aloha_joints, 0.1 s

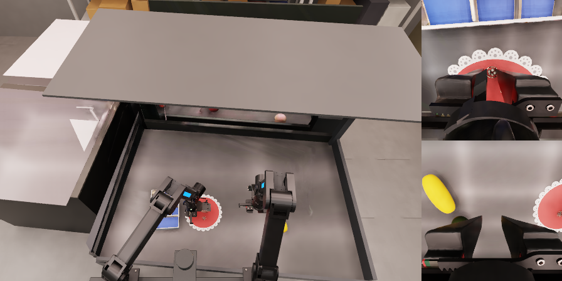R joints -8 125 54 -19 -1 -7, 298 -289 195, -2 0 -100, 1 100 0, 30. L joints -33 171 103 -21 -2 58, 356 21 14, 0 2 -100, 100 0 0, 17. Camera -93 -47 1344, 57 -2 -82, -1 -100 2
[-0.576, 2.989, 1.801, -0.371, -0.041, 1.010, 0.21, -0.138, 2.185, 0.943, -0.337, -0.014, -0.116, 0.35]

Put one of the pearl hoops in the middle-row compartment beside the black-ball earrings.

[-0.575, 2.992, 1.798, -0.372, -0.027, 1.012, 0.13, -0.138, 2.185, 0.943, -0.337, -0.014, -0.116, 0.36]
